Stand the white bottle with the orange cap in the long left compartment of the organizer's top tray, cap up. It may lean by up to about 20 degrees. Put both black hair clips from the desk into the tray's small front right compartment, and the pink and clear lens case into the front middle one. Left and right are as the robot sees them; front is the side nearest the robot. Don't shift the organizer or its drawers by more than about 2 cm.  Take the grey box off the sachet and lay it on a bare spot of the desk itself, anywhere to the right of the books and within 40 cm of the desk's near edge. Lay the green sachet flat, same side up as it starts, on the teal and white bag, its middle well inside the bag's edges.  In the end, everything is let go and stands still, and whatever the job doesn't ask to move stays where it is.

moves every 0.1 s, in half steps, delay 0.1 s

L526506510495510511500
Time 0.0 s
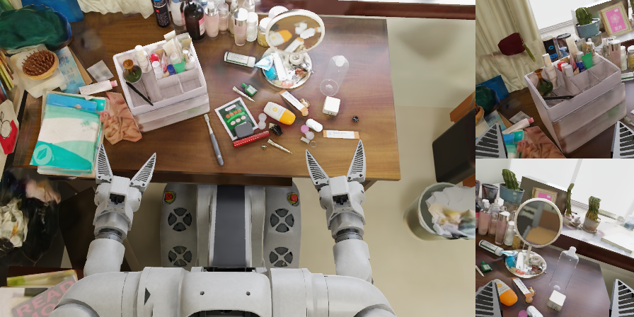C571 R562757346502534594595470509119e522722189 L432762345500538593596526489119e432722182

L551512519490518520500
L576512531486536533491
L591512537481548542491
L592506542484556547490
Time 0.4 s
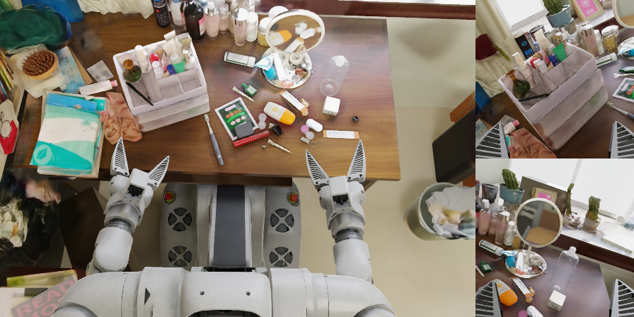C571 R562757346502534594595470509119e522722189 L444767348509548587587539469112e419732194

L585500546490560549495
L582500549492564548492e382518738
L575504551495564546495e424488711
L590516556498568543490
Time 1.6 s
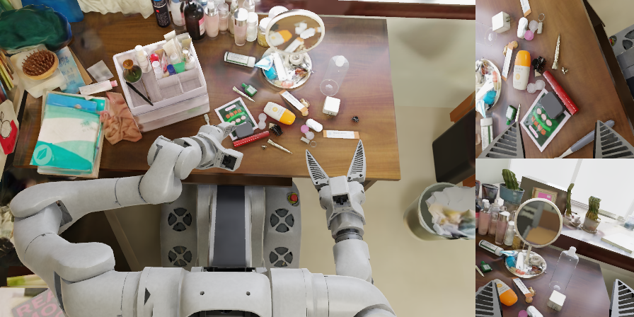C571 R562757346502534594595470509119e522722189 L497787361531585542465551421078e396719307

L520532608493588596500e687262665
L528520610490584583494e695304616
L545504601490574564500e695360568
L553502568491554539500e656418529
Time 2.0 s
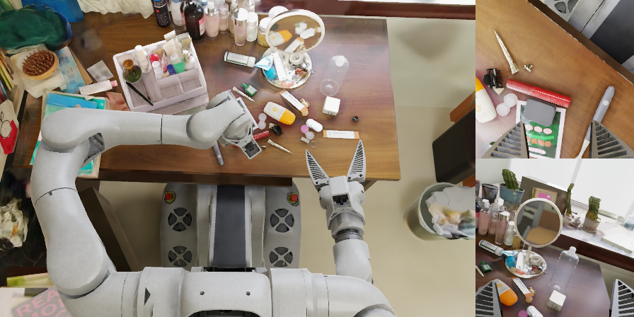C571 R562757346502534594595470509119e522722189 L502798372502597524416515447069e421691331

L549506537491536522500e617458507
L531504515496516507500
L516498503
L503500497
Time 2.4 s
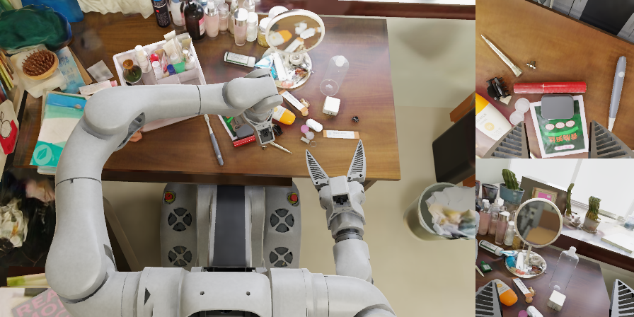C571 R562757346502534594595470509119e522722189 L509800379493598520406500466068e442682334

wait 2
L499524504498502499500
L497550510498504501500
L494570513e530516498
L496576515500506500500e535518496
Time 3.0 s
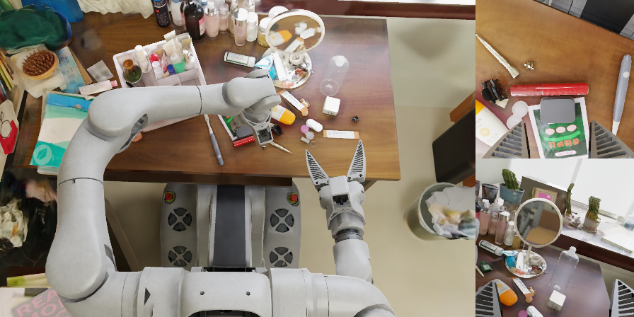C571 R562757346502534594595470509119e522722189 L508806380493598519406500467068e444684334

L499562516
L499554510
L499544504
L499534504e524508495
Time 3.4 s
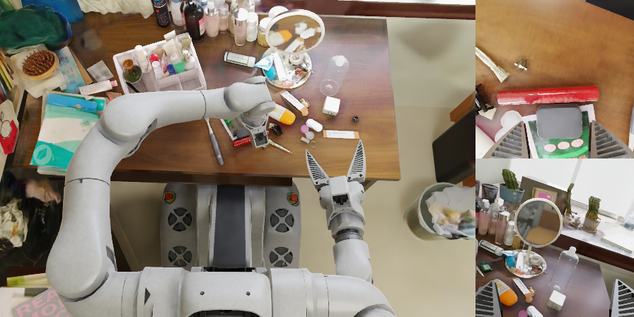C571 R562757346502534594595470509119e522722189 L508818383494598519405500469068e449688333

L499524504e524498497
L504510507
L503504505
hold
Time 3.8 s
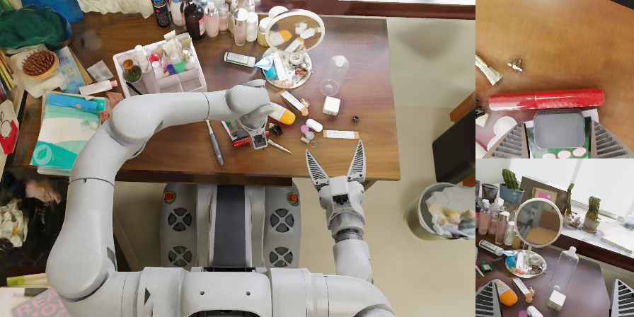C571 R562757346502534594595470509119e522722189 L507822384494598520405500469068e452689333

L501502498500500500495
L501502498500500500495
L501502498500500500492
L501502498500500500492
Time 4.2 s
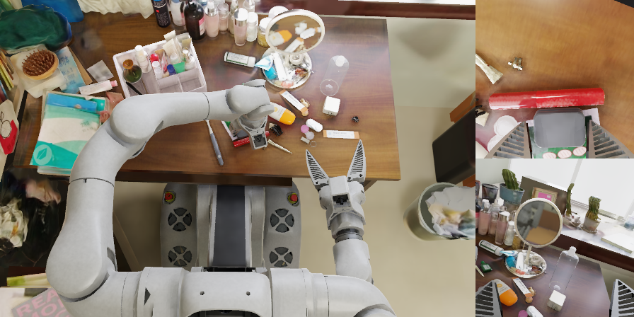C571 R562757346502534594595470509119e522722189 L507822384494598520405500469062e452689333

L501502498500500500492
L501500498500500500492
L500500500500500500492
L500500500500498500492
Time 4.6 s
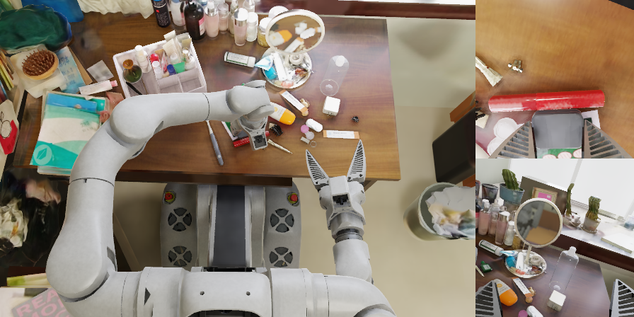C571 R562757346502534594595470509119e522722189 L508823384494598520405500470052e452689333

L499500502500498500495
L500500500500500500495
L500500500500500500506
hold
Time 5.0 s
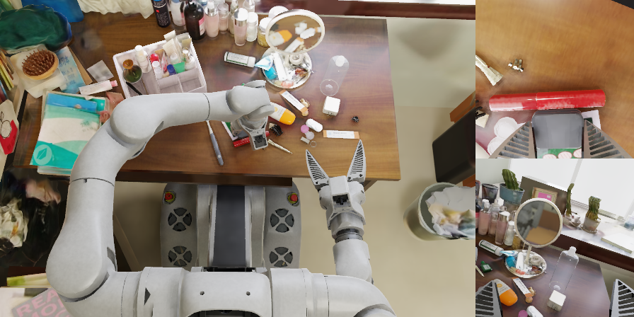C571 R562757346502534594595470509119e522722189 L508823384494598520405500469052e452689333

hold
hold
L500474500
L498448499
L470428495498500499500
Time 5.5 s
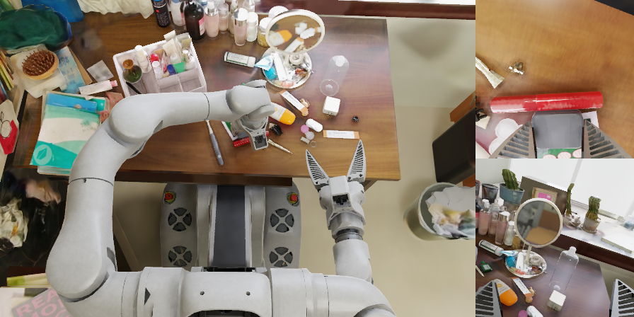C571 R562757346502534594595470509119e522722189 L508820383494598519405500470052e450687333

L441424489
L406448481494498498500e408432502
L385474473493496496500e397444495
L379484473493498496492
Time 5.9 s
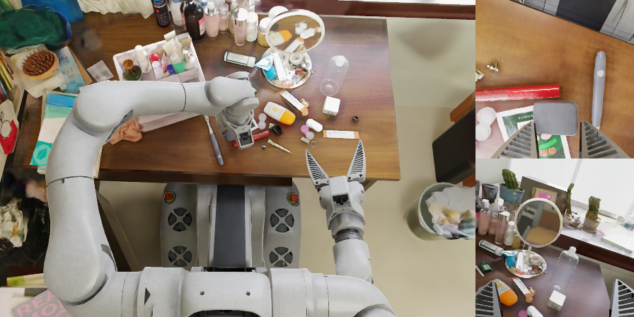C571 R562757346502534594595470509119e522722189 L495810378494599515405499470047e436677334

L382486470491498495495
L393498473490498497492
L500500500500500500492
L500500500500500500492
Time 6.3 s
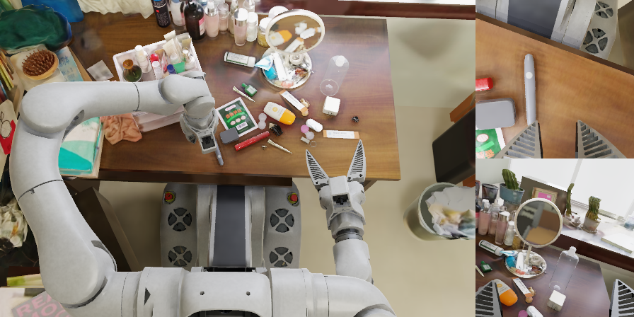C571 R562757346502534594595470509119e522722189 L475809372496600509405499468036e419672331

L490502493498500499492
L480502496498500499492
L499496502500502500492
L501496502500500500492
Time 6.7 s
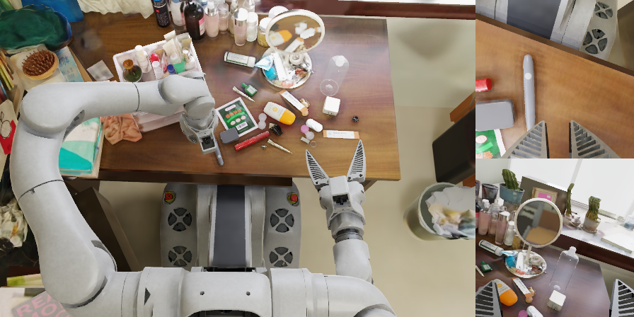C571 R562757346502534594595470509119e522722189 L475810371496600508405499468022e419672331

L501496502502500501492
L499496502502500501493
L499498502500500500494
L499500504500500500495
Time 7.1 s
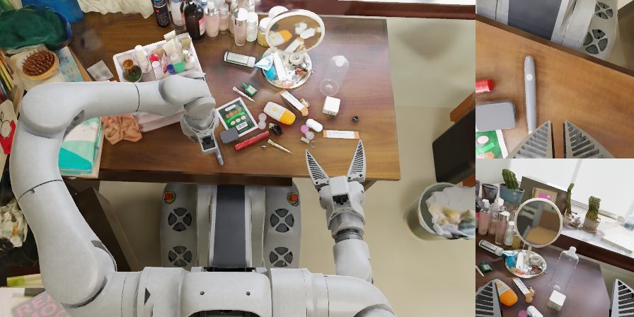C571 R562757346502534594595470509119e522722189 L475810371496600508405499468009e419672331

L499500502500500500495
hold
hold
hold
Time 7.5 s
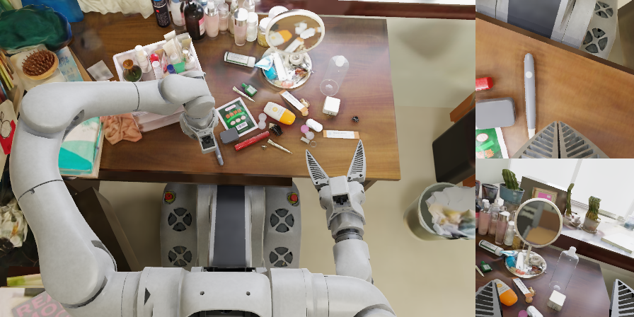C571 R562757346502534594595470509119e522722189 L475809372496600509405499468000e420672331

L528498504504498501540
L557496511508496502540
L585496515512494503540
L599496517515492504527
L584496512512494503516
